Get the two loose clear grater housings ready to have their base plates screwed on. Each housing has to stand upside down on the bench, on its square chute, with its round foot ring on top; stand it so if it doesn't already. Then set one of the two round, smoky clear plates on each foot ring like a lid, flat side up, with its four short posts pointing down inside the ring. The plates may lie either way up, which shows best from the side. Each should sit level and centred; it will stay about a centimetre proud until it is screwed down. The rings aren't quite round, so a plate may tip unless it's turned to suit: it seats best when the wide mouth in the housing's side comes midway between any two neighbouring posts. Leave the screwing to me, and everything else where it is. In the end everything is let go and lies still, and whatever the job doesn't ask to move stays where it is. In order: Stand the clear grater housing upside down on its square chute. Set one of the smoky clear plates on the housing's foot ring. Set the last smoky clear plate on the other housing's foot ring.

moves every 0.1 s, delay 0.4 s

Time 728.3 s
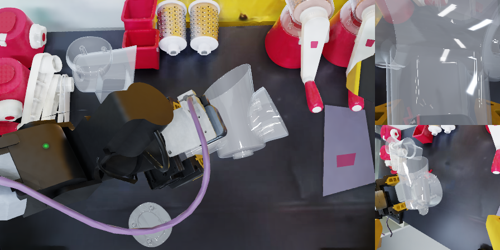C568 R555610305440572534579560513093 L500642300561569538539516409059

R466488489501493522500 L486467493505520492490
R467487494501494520500 L492464492505518492490
R469487499502495519500 L496467488504516492490
R470490498501495517500 L496470489503513493490
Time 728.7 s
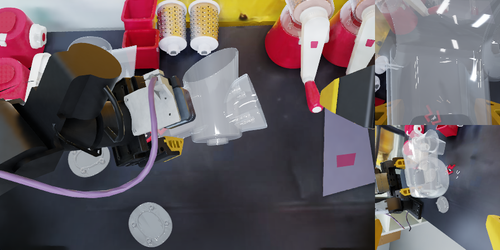C568 R544611299426561530566573516093 L492636305568565533526519406059

R474489500502497514500 L498476489502510494490
R479486503504498511500 L500480487501509494490
R482488503504498509500 L502483487501507494490
R486490504504499507500 L502483488500506494490
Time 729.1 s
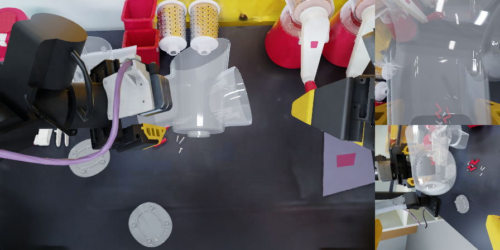C568 R534613297416549524554583516093 L487631308573563527517522404059

R489493504504500505500 L502483489501505494490
R489494504504500504500 L502483489501505495490
R490495504503500503500 L501484491501504495490
R490496505503500502500 L501488494500503496490
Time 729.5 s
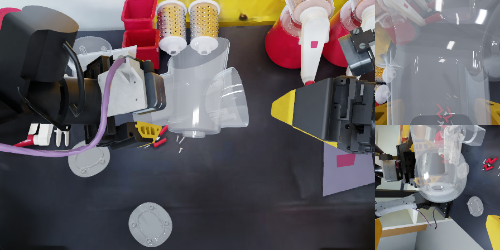C568 R527613297412542521546587517093 L487630307575562525514522403059

R492496505503501502500 L501494497
R494497504503501502500
R496497503
R497497503 L500502501
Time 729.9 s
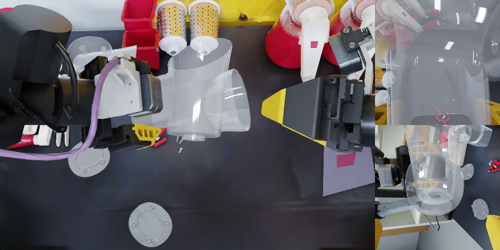C568 R525613297411539521543588518093 L487626305578559523511523403059

R497497502 L500501501
R497497502 L500501502
R498498501 L500501501
R499498501 L500501501
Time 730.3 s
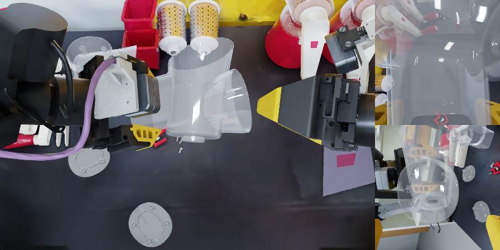C568 R524613298410539522543588518093 L487625304579557521510522403059

L500502501
L500502501
L500502501
L500502501
